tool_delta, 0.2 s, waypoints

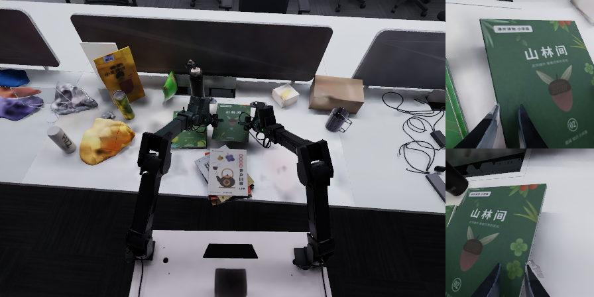R 129 910 731, -34 64 69, 93 32 17, 27. L -26 920 747, 49 69 53, 87 -35 -35, 23. Camera 978, 1 84 54, 100 -1 0

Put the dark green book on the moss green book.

R498427511515499497499 L501508479478501509499
